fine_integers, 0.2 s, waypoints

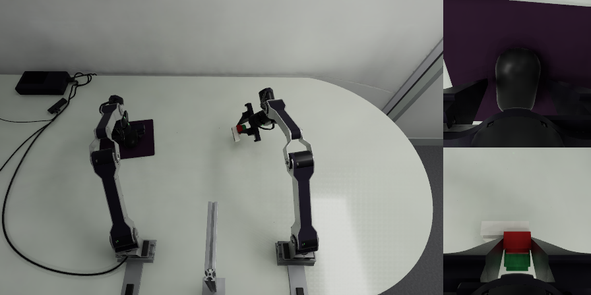R 499 -95 104, 15 61 -78, 90 25 36, 31. L 492 410 23, 16 3 -99, -23 97 -1, 86. Camera -163 -13 1029, 52 0 -85, 2 -100 1
49882,-9464,10403,-15459,-22949,-9082,3131,49231,41009,2260,-3410,29605,184,8636

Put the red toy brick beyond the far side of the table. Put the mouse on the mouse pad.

49880,-9469,10413,-15444,-22955,-9076,1392,49421,40968,5574,-3397,29534,113,8734
